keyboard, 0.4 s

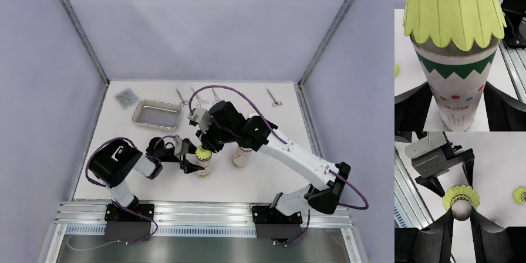R 25 694 367, -63 72 30, 43 0 90, 21. L 15 838 366, 100 0 -5, -5 -1 -100, 64. Camera 963, -1 86 52, 100 1 0

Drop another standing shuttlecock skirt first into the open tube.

R> d1 f9 s1 x1 L> x14
